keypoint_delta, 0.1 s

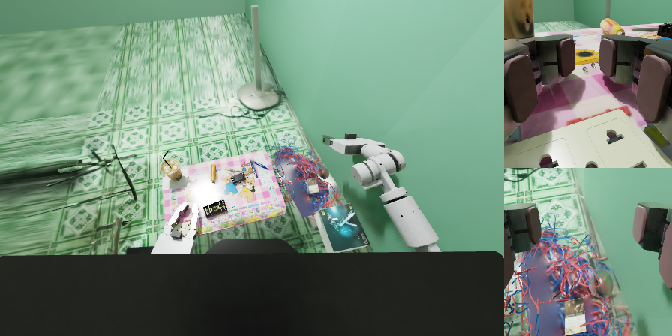R 421 817 655, 0 68 74, 100 1 -1, 101. L -291 934 344, 16 12 98, 99 3 -17, 35. Base. Camera 958, 0 86 51, 100 0 0

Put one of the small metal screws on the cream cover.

R500500500 L499504500500501501500501501 B500500500
